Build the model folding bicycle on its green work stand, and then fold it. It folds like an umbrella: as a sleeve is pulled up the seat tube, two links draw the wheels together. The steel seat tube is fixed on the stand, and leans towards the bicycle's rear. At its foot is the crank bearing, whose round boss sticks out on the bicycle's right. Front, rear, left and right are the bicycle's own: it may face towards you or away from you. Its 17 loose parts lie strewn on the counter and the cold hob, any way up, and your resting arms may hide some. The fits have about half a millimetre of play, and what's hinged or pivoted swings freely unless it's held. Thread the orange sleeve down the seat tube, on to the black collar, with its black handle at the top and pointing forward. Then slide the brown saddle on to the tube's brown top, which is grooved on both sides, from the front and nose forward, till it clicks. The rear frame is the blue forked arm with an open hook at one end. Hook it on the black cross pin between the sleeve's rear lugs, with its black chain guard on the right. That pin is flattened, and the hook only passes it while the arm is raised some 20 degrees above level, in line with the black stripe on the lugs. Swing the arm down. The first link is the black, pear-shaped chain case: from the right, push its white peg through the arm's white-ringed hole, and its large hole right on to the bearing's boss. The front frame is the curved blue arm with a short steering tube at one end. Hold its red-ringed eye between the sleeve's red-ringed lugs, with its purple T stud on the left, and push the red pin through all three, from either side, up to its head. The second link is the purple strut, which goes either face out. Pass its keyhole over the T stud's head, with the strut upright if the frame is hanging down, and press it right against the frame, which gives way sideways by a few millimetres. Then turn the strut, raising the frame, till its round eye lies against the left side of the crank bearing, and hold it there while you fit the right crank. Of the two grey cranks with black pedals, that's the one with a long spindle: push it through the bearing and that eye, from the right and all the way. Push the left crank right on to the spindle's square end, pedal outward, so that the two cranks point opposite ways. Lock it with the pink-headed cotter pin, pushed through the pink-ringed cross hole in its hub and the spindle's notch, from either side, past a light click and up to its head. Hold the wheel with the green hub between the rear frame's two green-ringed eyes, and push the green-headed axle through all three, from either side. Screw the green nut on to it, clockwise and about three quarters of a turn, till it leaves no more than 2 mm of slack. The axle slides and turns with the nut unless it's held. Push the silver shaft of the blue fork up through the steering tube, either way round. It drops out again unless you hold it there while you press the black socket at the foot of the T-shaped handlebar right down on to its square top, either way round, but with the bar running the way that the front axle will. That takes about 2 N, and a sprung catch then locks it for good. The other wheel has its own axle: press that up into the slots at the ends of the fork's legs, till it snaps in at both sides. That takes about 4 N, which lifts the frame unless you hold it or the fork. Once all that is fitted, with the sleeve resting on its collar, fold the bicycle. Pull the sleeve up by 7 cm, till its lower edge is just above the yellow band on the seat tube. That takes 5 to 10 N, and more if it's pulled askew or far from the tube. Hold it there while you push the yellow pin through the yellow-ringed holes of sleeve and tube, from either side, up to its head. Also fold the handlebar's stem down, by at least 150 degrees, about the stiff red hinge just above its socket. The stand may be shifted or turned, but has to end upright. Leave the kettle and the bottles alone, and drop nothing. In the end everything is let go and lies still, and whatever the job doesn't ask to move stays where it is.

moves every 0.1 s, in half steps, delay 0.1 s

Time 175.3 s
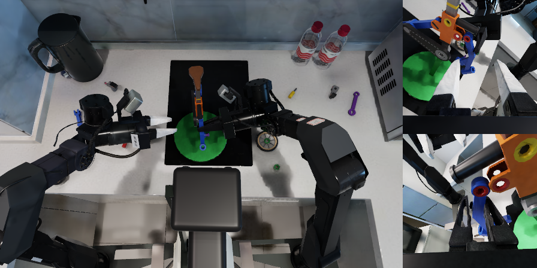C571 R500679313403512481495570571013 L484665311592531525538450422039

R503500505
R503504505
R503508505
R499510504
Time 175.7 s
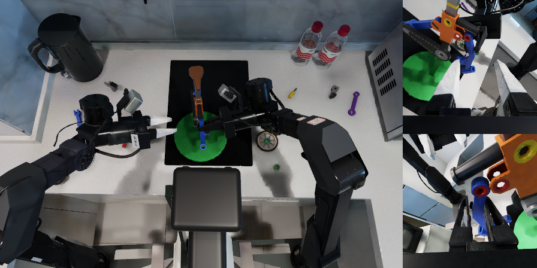C571 R501678313403512480494570571013 L484665311592531525538450422039

R494508505
R498506508
R499504508
R501506509
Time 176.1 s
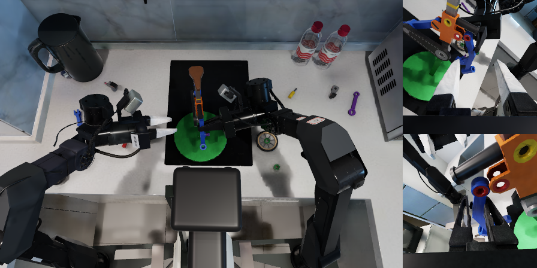C571 R501678313403512480494571570013 L484665311592531525538450422039

R503508509
R503508511
R503510511
R500510513
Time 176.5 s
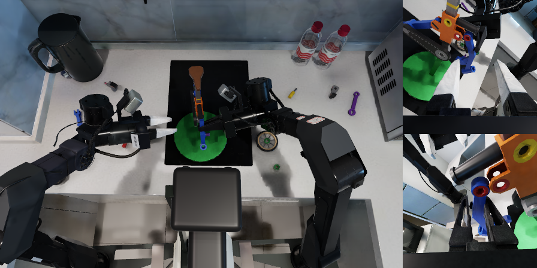C571 R501678313403511479493571570013 L484665311592531525538450422039

R501508511
R501508511
R501508511
R501508511
R501508511
R501508511
R500500500500500500490
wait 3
R496500492500498500490
R494502486500494500490
R494502486
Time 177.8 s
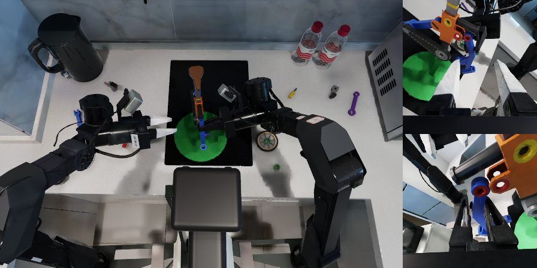C571 R501679313403511479493570571013 L484665311592531525538450422039

R494500486
R495496488
R495496488
R497496491
R497496491
R497496491
R495496488
R495496488
R497496491
R496496492
R496496492
R496496492
R496496492
R496496492
R497496491
R496496492
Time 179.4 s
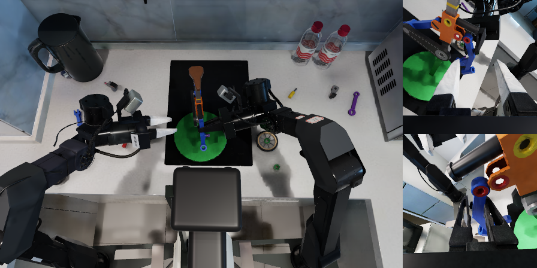C571 R500679312403512478493571570013 L484665311592531525538450422039

R497498495
R499498496
R499498496
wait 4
R499496497
R499494497503500499490
R501494498
R500492500
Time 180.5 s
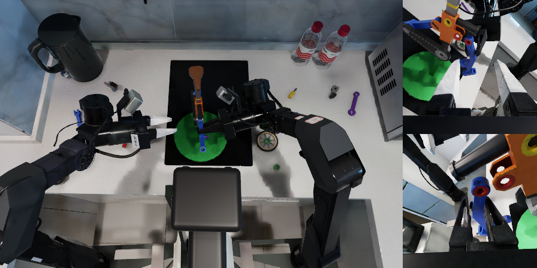C571 R500679311403512477492571570013 L484665311592531525538450422039

R499494502
R499496502
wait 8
R502500501
R504500501
R503502503
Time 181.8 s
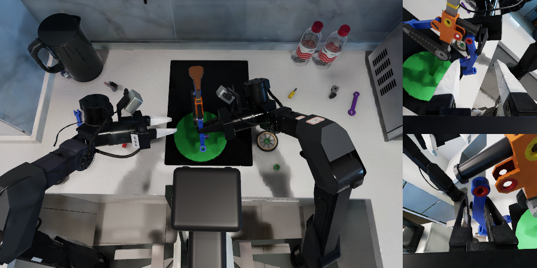C571 R500679311403512477492570571013 L484665311592531525538450422039

R503504505
R502504507
R501506509
R503506509
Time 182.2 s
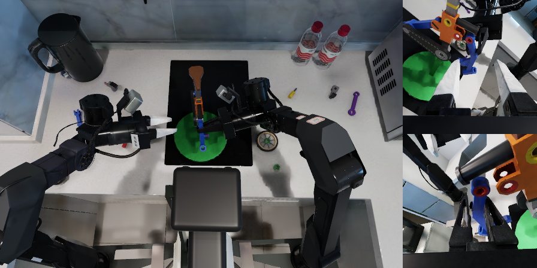C571 R500678312403512477492570571013 L484665311592531525538450422039

R504508508
R501510504
R497510503
R497506503
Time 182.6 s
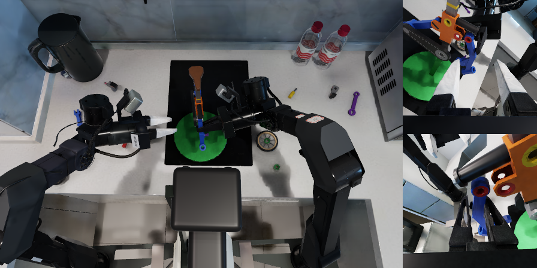C571 R500678312403512477491569572013 L484665311592531525538450422039

R499504504
R506504508
R512504510
R508510507
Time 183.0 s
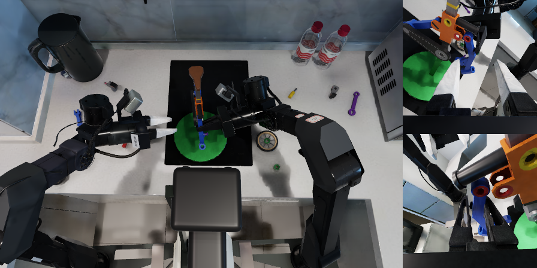C571 R500678313403512477491569571013 L484665311592531525538450422039

R506514506
R501512504
R496508505
R500504506
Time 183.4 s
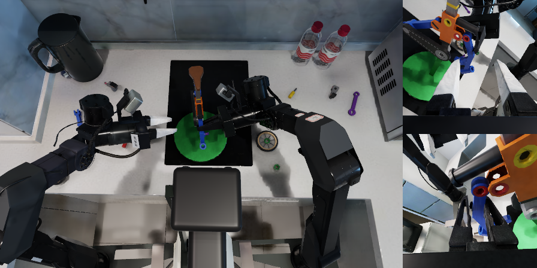C571 R500679313403512477491569571013 L484665311592531525538450422039

R506504506
R506504506
R505506506
R503506505
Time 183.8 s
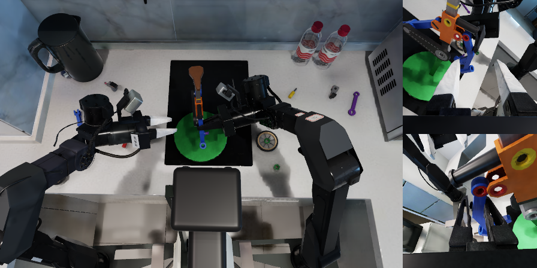C571 R500678314404512477491569571013 L484665311592531525538450422039

R503506503
R503506503
R503506503
R503506503
R505506504
R503506503
R503504503
R503504503
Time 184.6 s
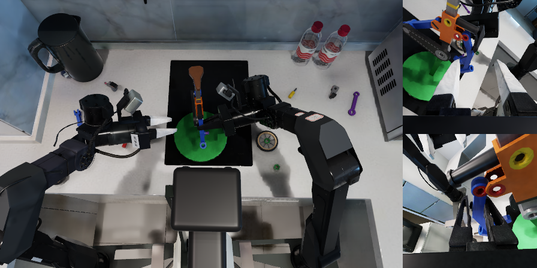C571 R500679314403512477492570571013 L484665311592531525538450422039

R503504503
R503504503
R503504503
R503504503
R503504503
R501504503
R501504503
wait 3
R499500497
R495496494
R495496494
R497496495
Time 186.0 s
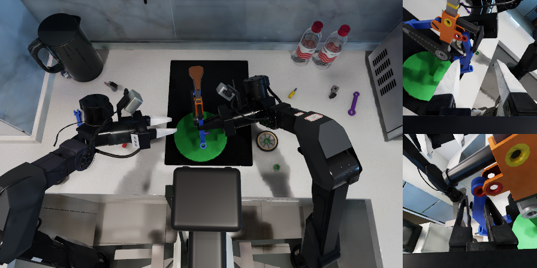C571 R500679314403512477492570571013 L484665311592531525538450422039

R499498502
R499500508
R498500508
R498502508
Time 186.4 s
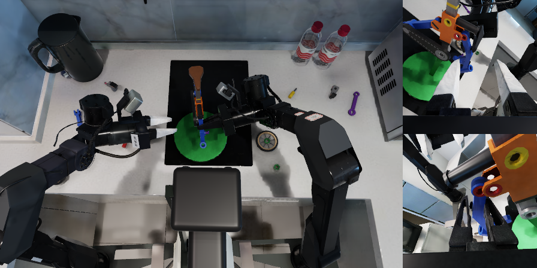C571 R500679315403512477492570571013 L484665311592531525538450422039

R498502508
R499502510
R498502512
R498502508
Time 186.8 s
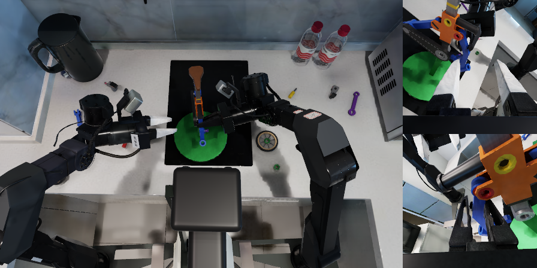C571 R500680316403512477492570571013 L484665311592531525538450422039

hold
hold
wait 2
L494516506496494505491
L486534512494490511491
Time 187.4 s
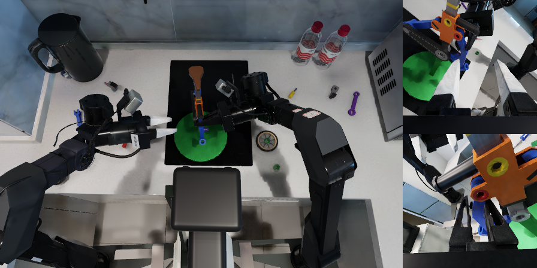C571 R500680317403512477492570571013 L484665311591531525539450423038

L467564523491482520495
L452590533488472530500
L429614532485466541500
L416624526483464547500
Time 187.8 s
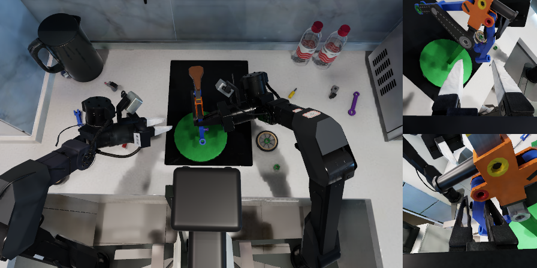C571 R500680317403512477492570571013 L477677317581547536557454432031

L401624515480464550500
L396620505479468552500
L388612490479470554500
L383608480478470556500
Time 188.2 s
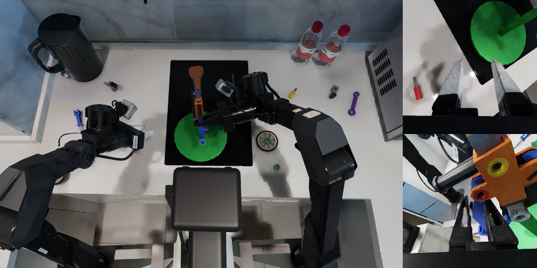C571 R500680317403512477492570571013 L457700320548575545585474454031

L388590469477476552500
L398574464477480545500
L422552469483486534500
L443536476488490524500
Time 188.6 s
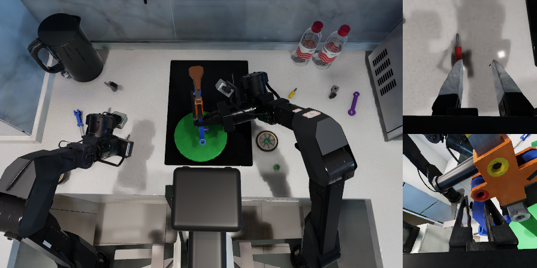C571 R500680317403512477492570571013 L437717315512591539595500470031

L471518487494494513500
L489508494
hold
hold
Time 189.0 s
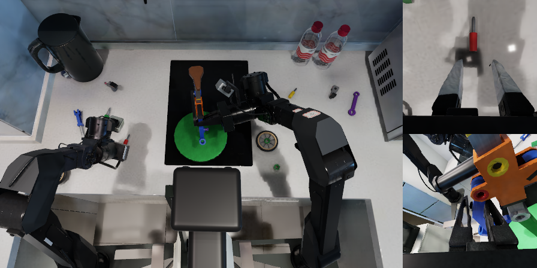C571 R500680317403512477492570571013 L432720313503593536596507473031

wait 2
L499514504
L500526506
L501546511498502499500
L498558514
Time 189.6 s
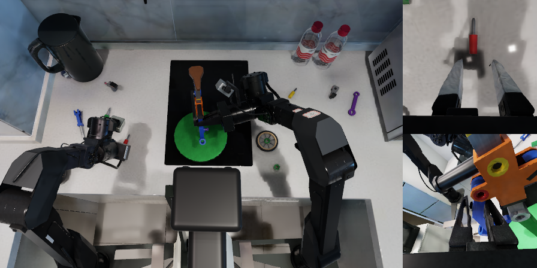C571 R500680317403512477492570571013 L432723314503593536596507473031

L496554513
L498546508
L498528506
L499518502
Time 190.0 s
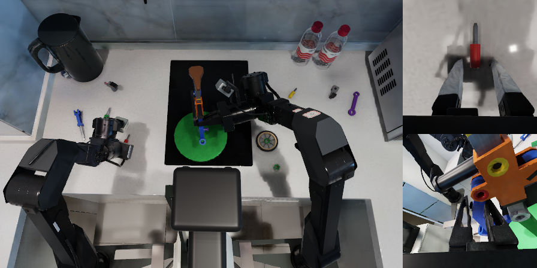C571 R500680317403512477492570571013 L432732316503594535596507473031

L497508501
hold
L498502499500500500469
L498502499500500500469
